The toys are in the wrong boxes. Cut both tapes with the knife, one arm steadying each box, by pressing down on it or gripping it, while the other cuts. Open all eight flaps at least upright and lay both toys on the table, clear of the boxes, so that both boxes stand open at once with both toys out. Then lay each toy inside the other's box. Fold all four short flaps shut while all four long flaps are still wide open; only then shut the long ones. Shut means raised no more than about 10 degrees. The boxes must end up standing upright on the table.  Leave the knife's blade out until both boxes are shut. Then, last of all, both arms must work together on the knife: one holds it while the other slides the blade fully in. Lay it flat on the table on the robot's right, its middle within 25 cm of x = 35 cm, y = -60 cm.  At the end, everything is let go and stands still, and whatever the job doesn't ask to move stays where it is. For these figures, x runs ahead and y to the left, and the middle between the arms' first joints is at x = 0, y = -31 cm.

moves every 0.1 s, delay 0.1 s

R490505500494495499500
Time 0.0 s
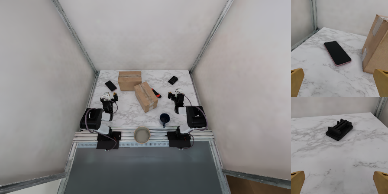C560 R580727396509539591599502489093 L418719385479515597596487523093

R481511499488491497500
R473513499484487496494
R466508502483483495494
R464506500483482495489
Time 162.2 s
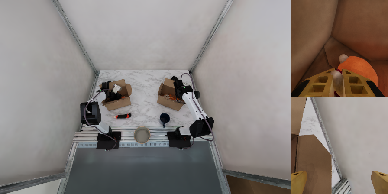C560 R601689365576559527565430469087 L446728386556574537572477435007

R494492502502500499500 L499502499
R495492502502500499500 L499502499
R495492502502499499500 L499502499
R495492502
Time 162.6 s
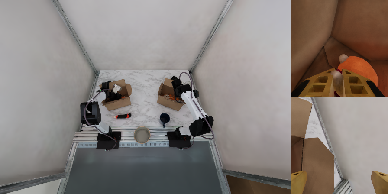C560 R598687366576558529565431469087 L446728386556574537572477435007

R497494501
R499496500
R501498499
R501497499
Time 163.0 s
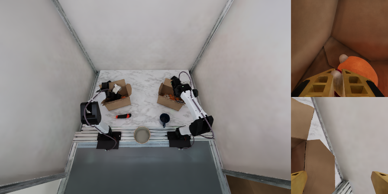C560 R597686367576557530565431468087 L446728386556574536572477435007

R501497499
R501497499
R501498500
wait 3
R497500502495494503500 L499494500501501501495
R494500504490488506500 L499487501
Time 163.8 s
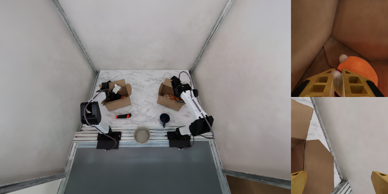C560 R597686367576557530565431468087 L446729386556574536572477435007

R490502506486482508500 L499481501502502502495
R486505506484478511500 L499474502503503502495
R485507506483476512493 L499467501502502501495
R484505505484475513493 L500459501
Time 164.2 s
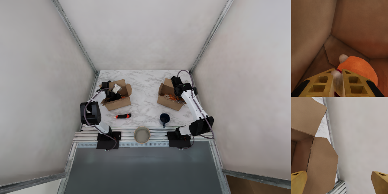C560 R595686368569565532570430488086 L445728385554577534572478434007

R483504506486474515484 L502450501502501499495
R482503506487474516488 L504442501504501497495
R482503506488473516486 L505435502505501496495
R480503506489472516492 L506432501506501496495
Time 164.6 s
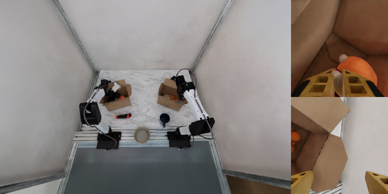C560 R592688369555577532577438514069 L444722384552580530572478434007

R480505505488471515484 L506430501507501495495
R480506505488471515487 L507429500507501495495
R480506504487470515485 L507429498507501495495
R480509504486470515491 L507429498507500495495
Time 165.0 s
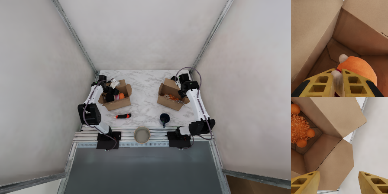C560 R589688370539586534578450538050 L443710386552580530572478434006

R480512503485470515492 L508429498508499494495
R481514503486471515500 L509433498509498493495
R483511502490476513500 L510444497508498493495
R484509501491479512500 L511447495507498492495
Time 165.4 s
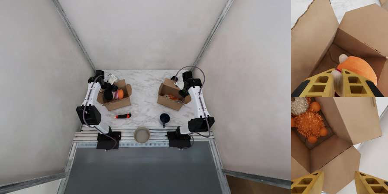C560 R587690371524593528571463560041 L443697387552579533572481433006

R484507501493481511500 L511448493507497492495
R486507501493482511500 L512447494508497492495
R487507500494484511500 L512449494508497492495
R488506500495487510500 L512451494508498492495
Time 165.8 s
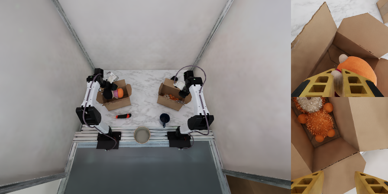C560 R585692371515596524563472573041 L443693387552579533573480435006

R487507501494484511500 L511455494508498492495
R486508501492480513500 L510459495508499492495
R487508501492482512500 L510461495508499493495
R486509499491483514500 L510461496509499493495
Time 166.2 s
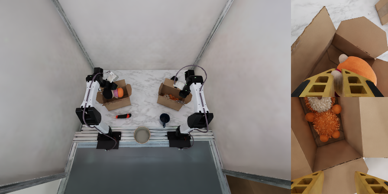C560 R584693371509598519555480581041 L444691386552579533574479436006

R485510497490484515500 L510461496509499493495
R486509497491487514500 L510462496509499493495
R487507497494490512500 L510465496509500493495
R487504496496493511500 L509475497506501494495
